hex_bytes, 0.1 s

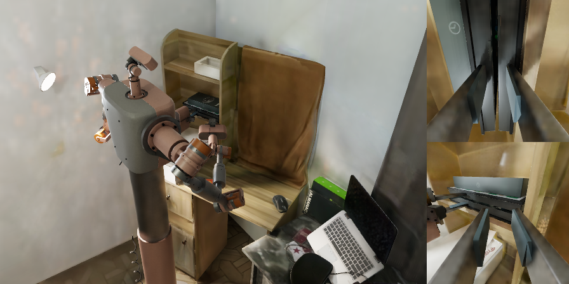R -5 1079 1780, -1 4 100, 100 0 1, 23. L -110 1101 1924, 60 1 80, 0 100 -1, 20. Camera 1438, 0 56 83, 100 0 0

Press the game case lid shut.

800800800800800800B808088047E8804806803E81
